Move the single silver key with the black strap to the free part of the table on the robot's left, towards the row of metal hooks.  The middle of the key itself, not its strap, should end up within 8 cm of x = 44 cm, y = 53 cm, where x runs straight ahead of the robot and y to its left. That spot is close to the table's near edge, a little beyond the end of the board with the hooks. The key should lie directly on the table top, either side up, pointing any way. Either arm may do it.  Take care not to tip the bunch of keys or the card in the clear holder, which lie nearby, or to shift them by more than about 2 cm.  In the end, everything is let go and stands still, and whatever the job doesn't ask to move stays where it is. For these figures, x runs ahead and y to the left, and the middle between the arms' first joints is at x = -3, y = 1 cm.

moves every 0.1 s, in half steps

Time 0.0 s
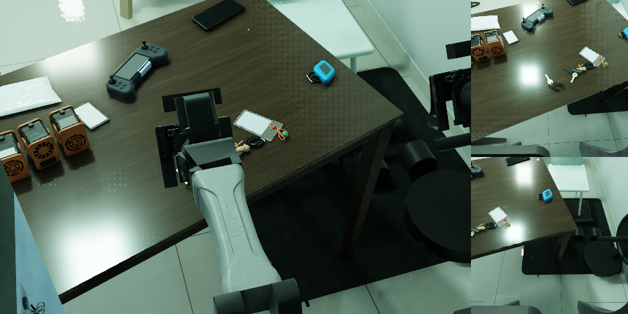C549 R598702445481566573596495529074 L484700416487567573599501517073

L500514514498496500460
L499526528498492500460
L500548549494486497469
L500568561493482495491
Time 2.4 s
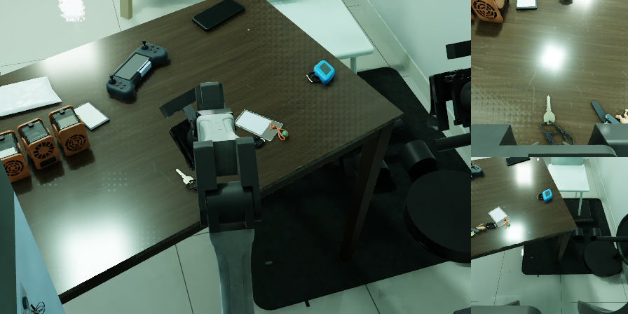C549 R598702445481566573596495529074 L476753467463578551580499561028

L489554504490490498500
L486550498490492498500
L485548495490494498500
L485548495490494498500
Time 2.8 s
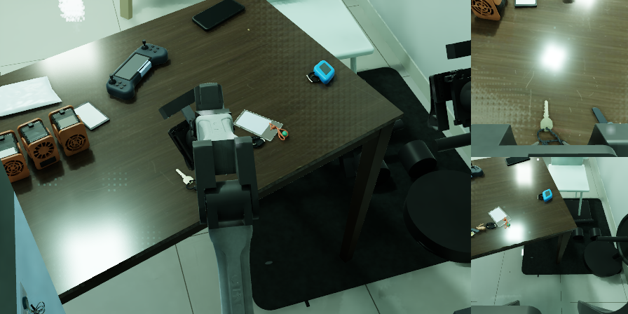C549 R598702445481566573596495529074 L475756470462578550578498562028

L485550493490496498500
L487550492490496498500
L489548492490496498500
L489546496490498498500
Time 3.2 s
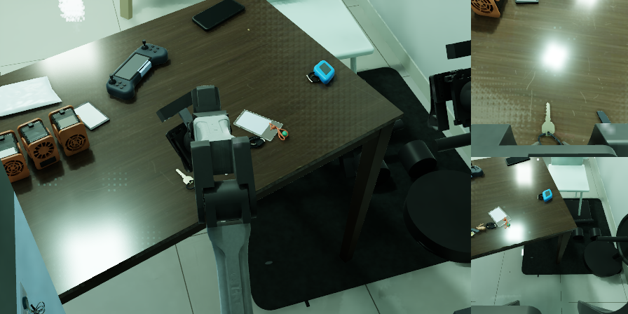C549 R598702445481566573596495529074 L474759471462578549578499563028

L490542496492498499500
L492538490492498499500
L494536487490498498500
L496534487492498499500
L496534487492498499500
L496534485490498498500
L496534485490498498500
L496534485492498499500
L496534485490498498500
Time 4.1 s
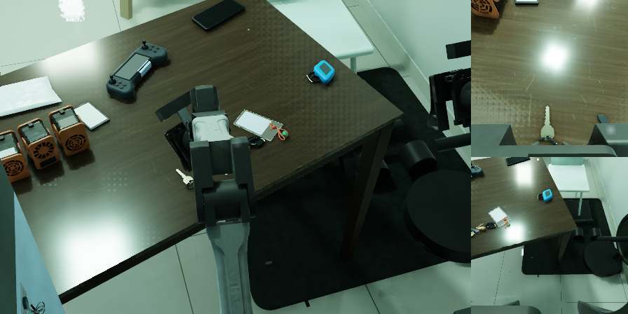C549 R598702445481566573596495529074 L473760472461578549578499563028

L496536485490498498500
L496536485490498498500
L496536485490498498500
L496534485490498498500
L496534485490498498500
L497530483492498499500
L496524485492498499500
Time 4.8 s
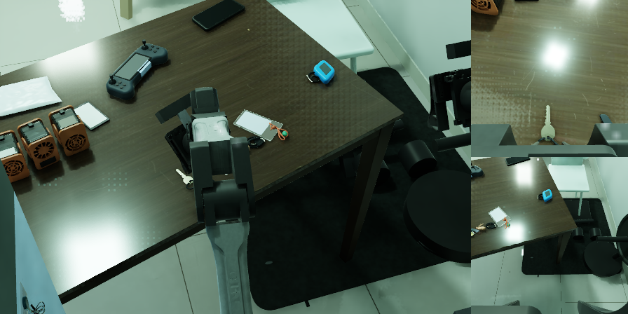C549 R598702445481566573596495529074 L473762471462579548577499563028

L496522487494498499500
L498522487494498499500
L498522486494498499500
L498522486494500499500
L498522487494500499500
L498522486494498499500
L498522486494498499500
L498522486494500499500
L498522487494500499500
L498522486494498499500
L493524491494498499500
L491526494494500499500
L490526496494500499500
L488528500494500499500
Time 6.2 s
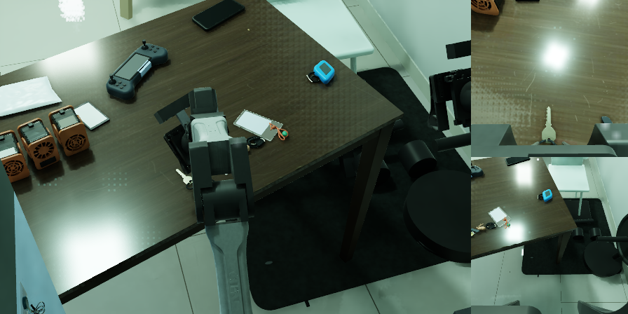C549 R598702445481566573596495529074 L472762472461579548577499564028

L489528502494500499500
L492528499492500499500
L492528497492502499500
L493530495490502498500
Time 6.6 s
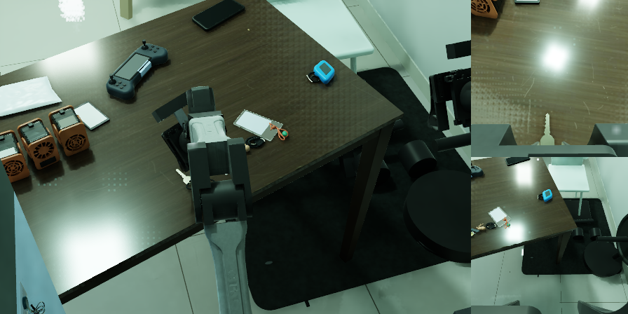C549 R598702445481566573596495529074 L471763474461578548577499564028

L493530495490502498500
L493532495490502498500
L493534495490502498500
L493532493490502498500
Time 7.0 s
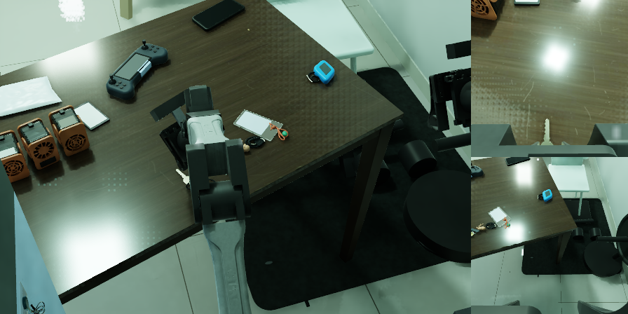C549 R598702445481566573596495529074 L469764476460578548576499564028

L493534493490502498500
L493534493490502498500
L493532493492504499500
L493534493492504499500
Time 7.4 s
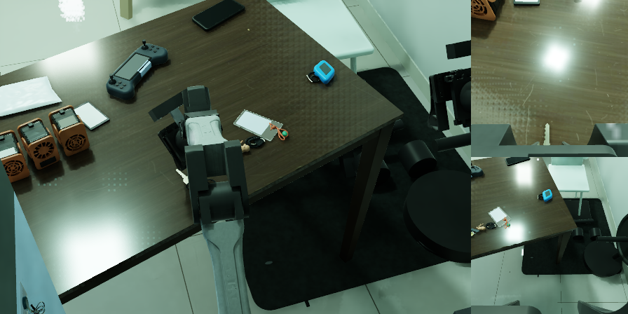C549 R598702445481566573596495529074 L468765477460578548576499565028

L493534495492504499500
L494534497492502497500
L496536497492502497500
L497536493492502497500
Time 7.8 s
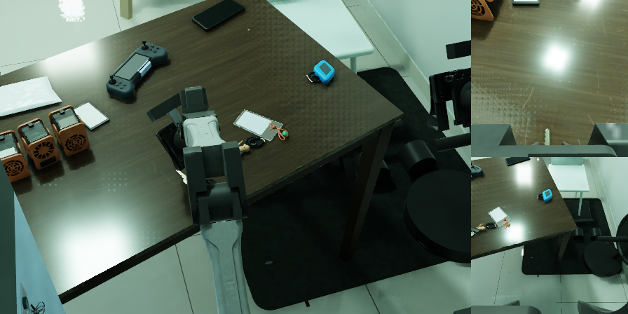C549 R598702445481566573596495529074 L467767478460578548576499564028

L500534490492504499500
L500538488490504498500
L500542490492502499500
L500540490492502497500
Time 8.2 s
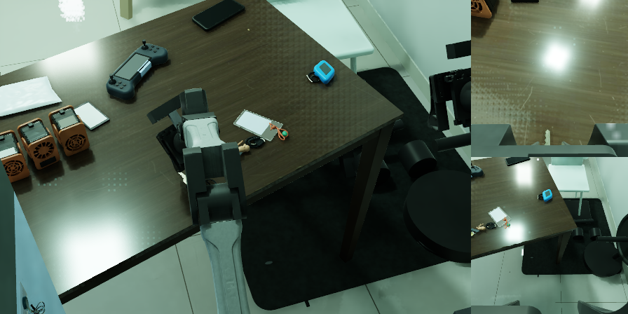C549 R598702445481566573596495529074 L467769478460579547577500564028

L500542490492502497500
L499538492494502497500
L499534494
L499534494
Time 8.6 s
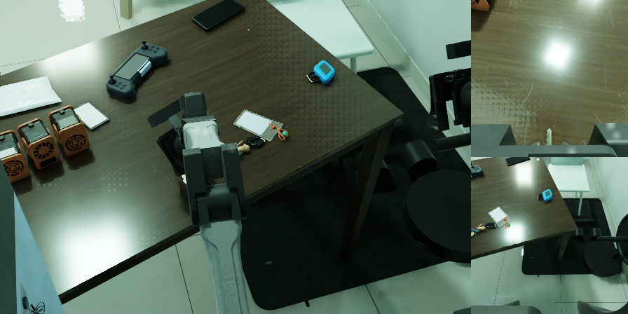C549 R598702445481566573596495529074 L467772478461580546577500564028

L501536496
L501538494
L501544492
L502546490
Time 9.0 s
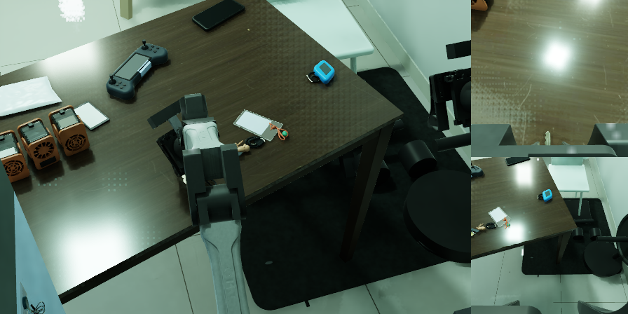C549 R598702445481566573596495529074 L467773478461579547577500564028

L502544490
L502546488494502499500
L500500500500500500500
hold
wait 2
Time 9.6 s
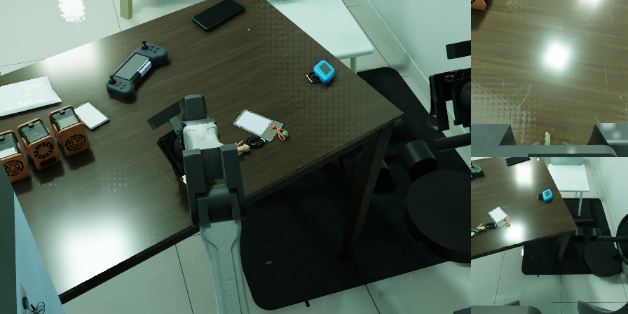C549 R598702445481566573596495529074 L467774479461579547577500564028

L500502500500500500472
L500502500500500500472
L500502500500500500484
L500502500500500500494
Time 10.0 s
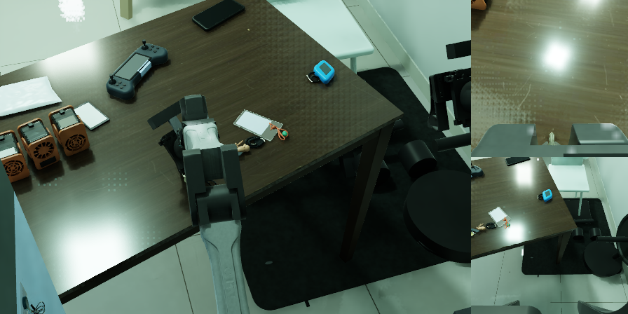C549 R598702445481566573596495529074 L467774479461579547577500564006

L500502500500500500494
L500502500500500500494
L500486498
L500470498
L497438491
L494406487
L472378465
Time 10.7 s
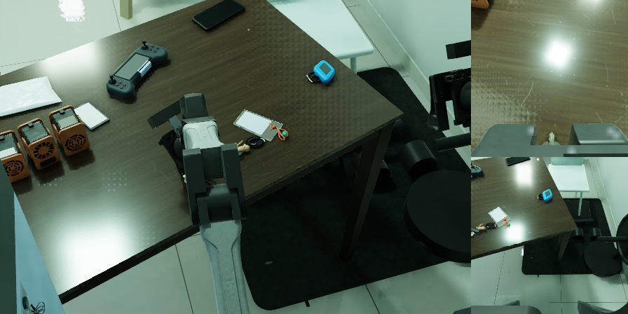C549 R598702445481566573596495529074 L467771477461580545577501564006

L446354450504498501494
L425374438
L418414431500498500494
L427458429496500499494
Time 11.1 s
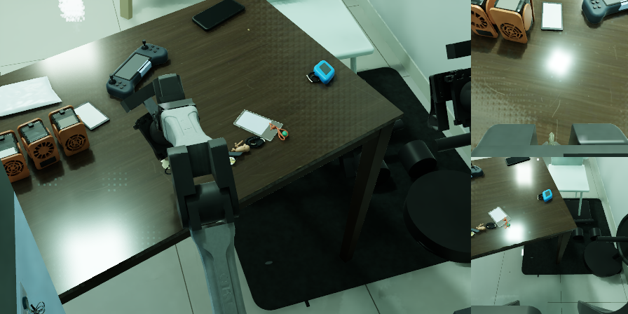C549 R598702445481566573596495529074 L454751470458577547574499568006

L461492445492502499494
L466498450494504499494
L459484454
L448472450
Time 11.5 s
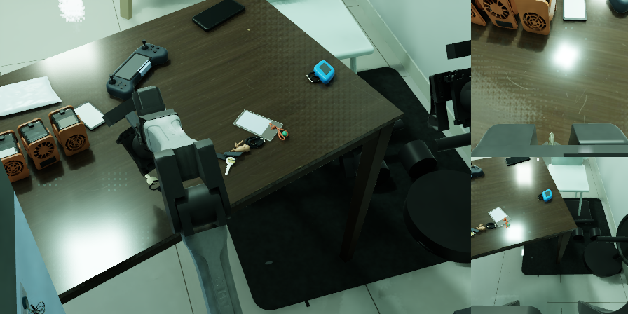C549 R598702445481566573596495529074 L447755461459581543573501568006

L453462466506504501494
L441462464508502503494
L441468464506502503494
L439478453
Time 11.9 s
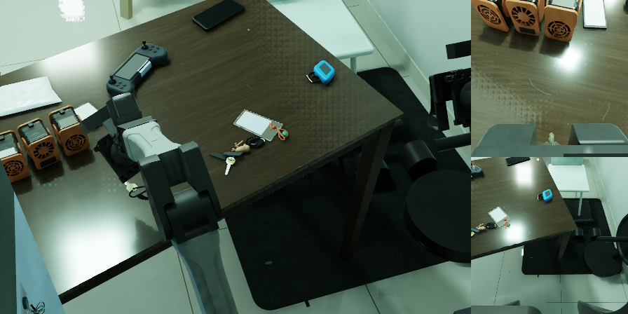C549 R598702445481566573596495529074 L436753454458580543572501570006

L457480464
L452484459504504501494
L448484459504504503494
L441486455
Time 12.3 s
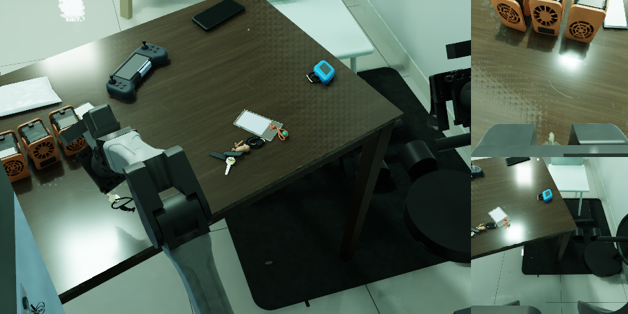C549 R598702445481566573596495529074 L427754447458580542571501571006

L453484466504504503494
L450488463
L450496463504504503494
L444504458
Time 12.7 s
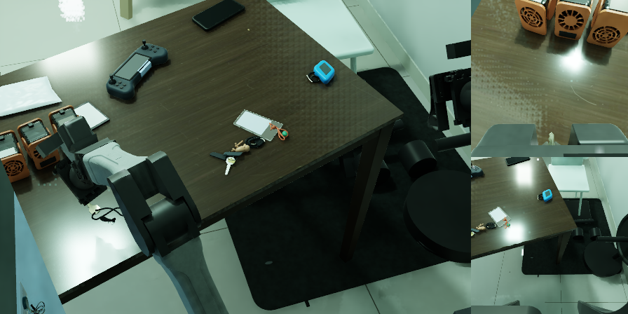C549 R598702445481566573596495529074 L417755441456580541570501572006

L459504467504504501494
L459522467
L463542469500502500494
L467556470
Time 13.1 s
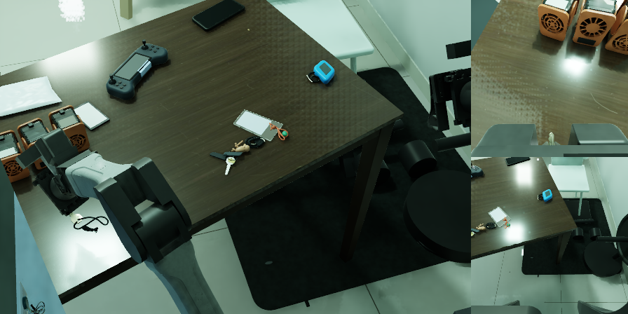C549 R598702445481566573596495529074 L408756436454578543568500573006

L476560476
L490570478496504497494
L501570484497506495494
L508564491496506497494
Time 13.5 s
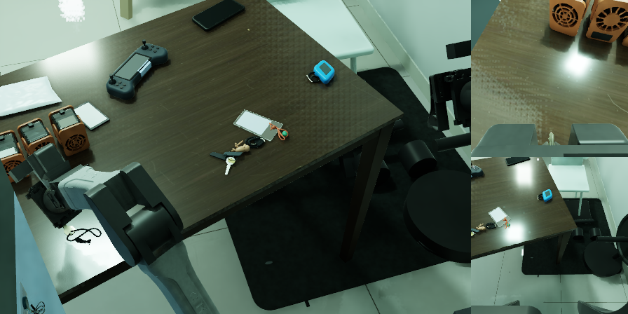C549 R598702445481566573596495529074 L404763433454578542568500573006

L507558495498506498494
L505548493
L507544493
L508542491
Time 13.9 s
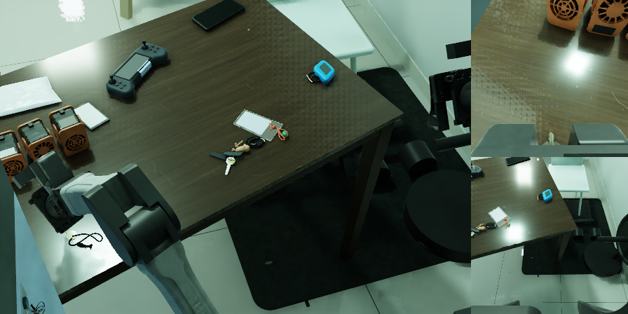C549 R598702445481566573596495529074 L404767434454577543569500572006

L508542491
L510544490497502495494
L510544488495502495494
L510538488495502495494
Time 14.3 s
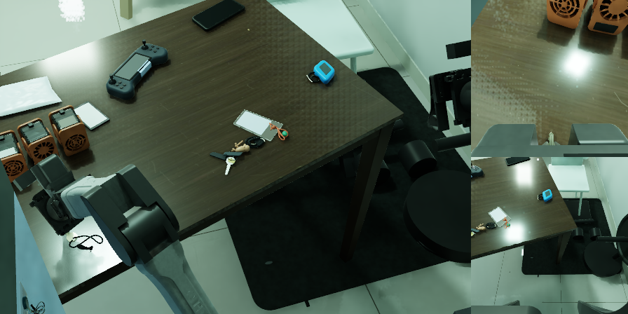C549 R598702445481566573596495529074 L404770434454577544569500572006

L510534488495502495494
L510528488497502495494
L510526488497502495494
L510524488497502495494
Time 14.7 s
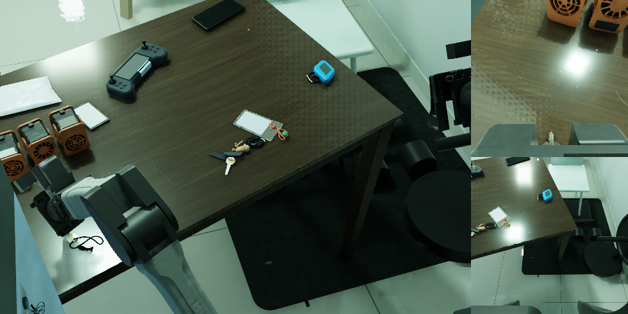C549 R598702445481566573596495529074 L404770434454577544569500572006

L510526488497502495494
L511526486495502495494
L513526486495502495494
L513526486495502495494
L513526486495502495494
L513526486495502495494
L513526486495502495494
L510524488497502495494
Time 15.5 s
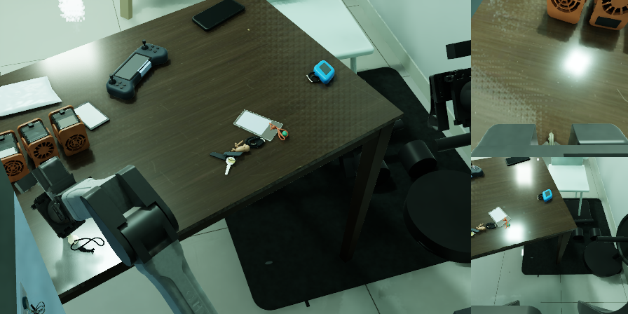C549 R598702445481566573596495529074 L405772433455578543569501572006

L508518491
L503510496
hold
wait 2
L500502500500500500524
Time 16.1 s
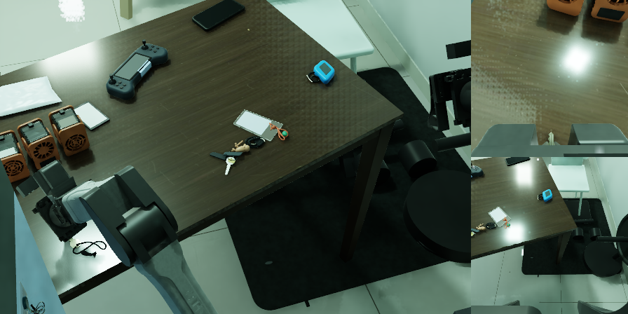C549 R598702445481566573596495529074 L405774432456579543570500572007

L500502500500500500524
L500502500500500500522
hold
hold
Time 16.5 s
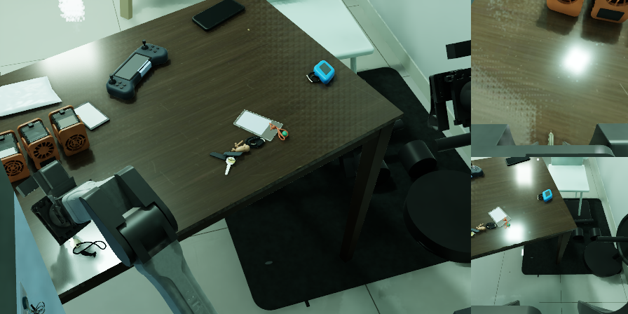C549 R598702445481566573596495529074 L405773432456579543570500572030

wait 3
L502484498
L503468496
L514440488
L524412478
L541390464
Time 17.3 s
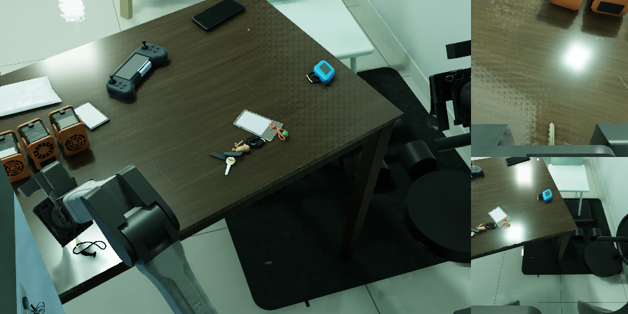C549 R598702445481566573596495529074 L407773430457580541570500572029

L543372465
L540382468505500505500
L540406470
L528442480
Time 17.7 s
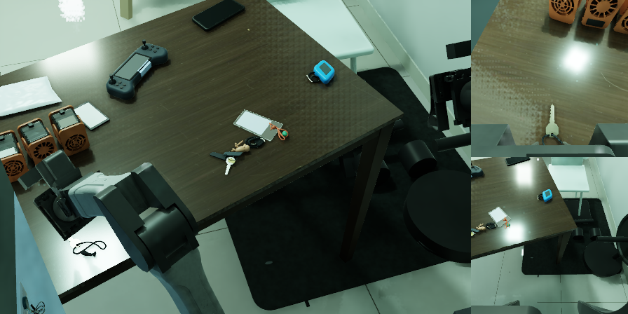C549 R598702445481566573596495529074 L413757424456579543570500572029

L520466487
L511474494
L509474497
L507472497
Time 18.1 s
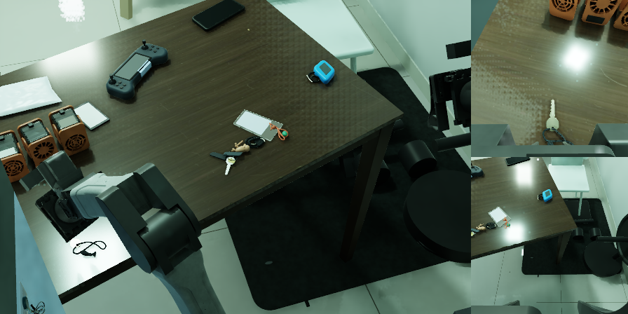C549 R598702445481566573596495529074 L414757423456580542570500572029

L506470499
L506470499
L506470499
L506470499
L506470499
L506470499
L504472501
L502474502
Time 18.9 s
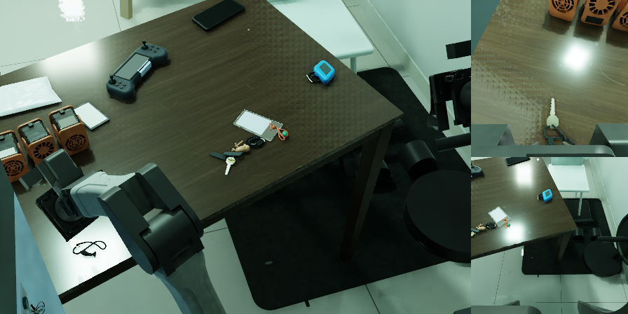C549 R598702445481566573596495529074 L414755423456579542570500572029

L502484502
L502494502
L504498503
L504498503
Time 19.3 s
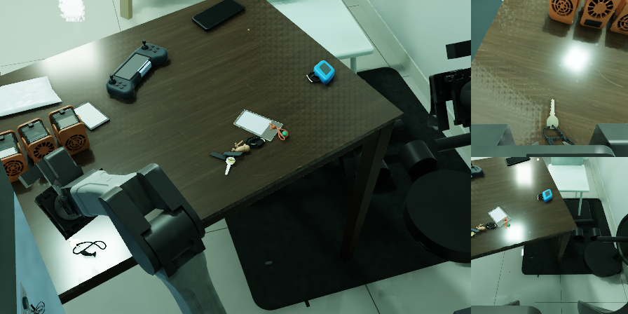C549 R598702445481566573596495529074 L414754423456579542570500572029

L502498502
L502498502
L502498502
L501496504
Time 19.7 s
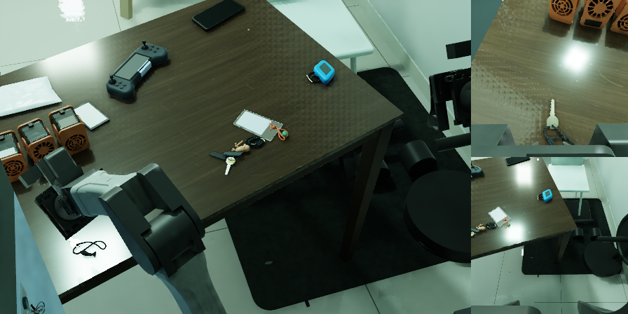C549 R598702445481566573596495529074 L414754423456579542570500572029

L502498502
L502498502
L502498502
L502498502
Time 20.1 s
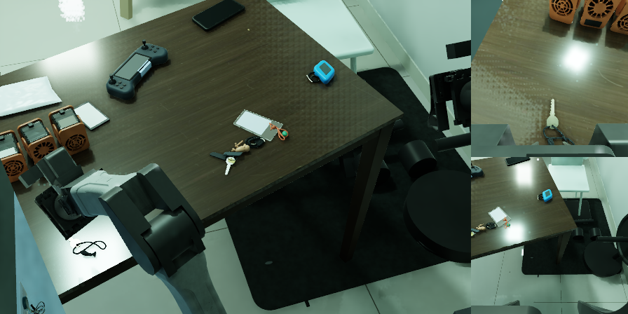C549 R598702445481566573596495529074 L414754423456579542570500572029

L502498502
L502498502
L502498502
hold
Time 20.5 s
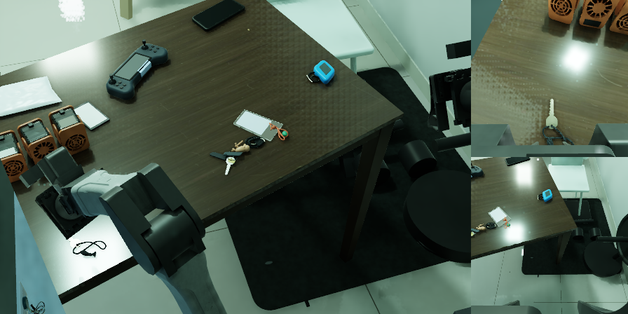C549 R598702445481566573596495529074 L415754423456579543570500572029

done
